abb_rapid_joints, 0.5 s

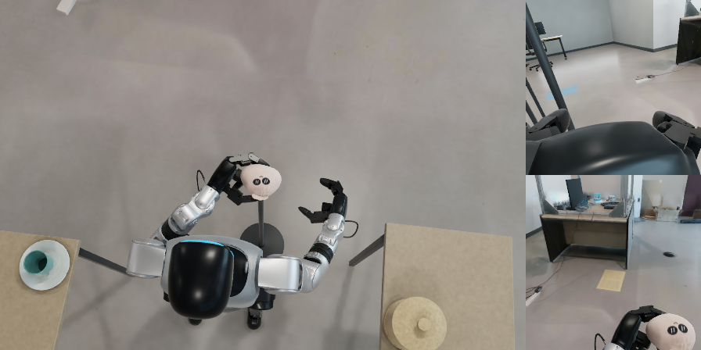R joints -6 -17 -15 44 3 -10 6, 276 -214 714, 47 87 -13, 86 -49 -15, 95, tips -40 20 109, -43 132 110, -65 43 51. L joints -15 5 -34 -45 -10 59 18, 223 -75 956, -12 -99 -6, 98 -13 16, 67, tips 11 43 121, 16 128 122, 48 54 64. Camera -110 -118 2109, 29 3 -96, 12 -99 0
T_ROB_R: MoveAbsJ [-5.8,-17.1,-14.6,43.9,2.7,-10.3,5.8], vmax, fine, tool0;
T_ROB_R: g_MoveTo 95.0;
T_ROB_R: Set_thumb [-40.1,20.0,109.2];
T_ROB_R: Set_index [-42.9,132.4,110.2];
T_ROB_R: Set_middle [-64.6,42.9,51.2];
T_ROB_L: MoveAbsJ [-14.7,4.8,-34.4,-45.3,-10.1,59.3,17.5], vmax, fine, tool0;
T_ROB_L: g_MoveTo 67.4;
T_ROB_L: Set_thumb [10.6,42.8,121.0];
T_ROB_L: Set_index [15.7,127.7,121.8];
T_ROB_L: Set_middle [48.5,54.0,63.6];

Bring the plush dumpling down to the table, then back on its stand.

T_ROB_L: MoveAbsJ [-14.8,4.7,-34.3,-45.3,-10.2,59.3,17.5], vmax, fine, tool0;
T_ROB_L: g_MoveTo 95.3;
T_ROB_L: Set_thumb [12.4,33.0,119.5];
T_ROB_L: Set_index [17.7,137.7,120.0];
